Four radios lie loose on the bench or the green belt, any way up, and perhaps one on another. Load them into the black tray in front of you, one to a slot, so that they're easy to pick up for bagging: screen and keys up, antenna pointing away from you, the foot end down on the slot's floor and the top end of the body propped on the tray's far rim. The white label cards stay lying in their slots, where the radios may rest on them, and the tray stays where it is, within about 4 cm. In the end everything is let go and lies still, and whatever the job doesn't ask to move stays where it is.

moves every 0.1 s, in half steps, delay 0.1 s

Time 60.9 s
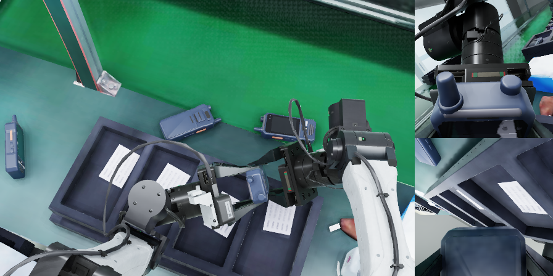C566 R519697317423563515521546414060 L520683314596490526527543414054

R501502502500500500531
R505522502495500498506
R506536504492500495500
R508538505492500495500
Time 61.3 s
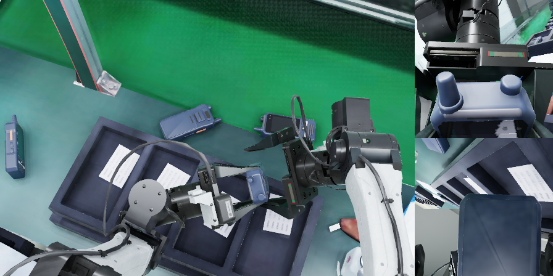C566 R518692317421560517520550415097 L520684314596491526527543414054

R509540507494500494500
R509538507494500494500
R518530508494500494500 L483502506496494501490
R528522507494500494500 L467504514491490503490
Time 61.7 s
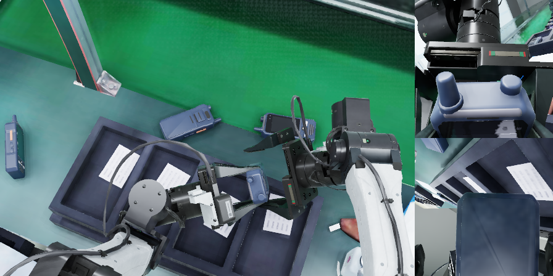C566 R518692316421560516520549415097 L520684314596491526527543414054

R557504509499498492500 L443496529481480507490
R581494511505496492500 L418478543479470508490
R589510527530486483500 L411460547480466509490
R579538542549472476500 L416460550480466509490
